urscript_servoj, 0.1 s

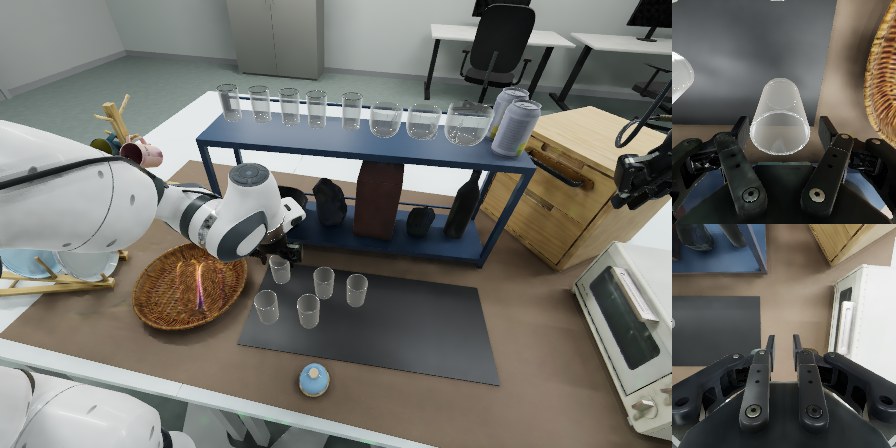R joints 6 -31 -4 -120 -2 103 1, 438 -373 404, 26 2 -97, 5 -100 0, 22. L joints -2 -11 -17 -151 6 151 -26, 454 267 67, 22 3 -97, -8 100 1, 72. Camera -36 26 700, 72 13 -68, 19 -98 2
servoj([0.1000, -0.5356, -0.0646, -2.0974, -0.0322, 1.8018, 0.0229]) # right
rq_move(192) # right
servoj([-0.0431, -0.1933, -0.3052, -2.6333, 0.0986, 2.6335, -0.4577]) # left
rq_move(44) # left

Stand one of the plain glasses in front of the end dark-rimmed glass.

servoj([-0.0400, -0.1814, -0.3095, -2.6523, 0.1047, 2.6885, -0.4764]) # left
rq_move(45) # left
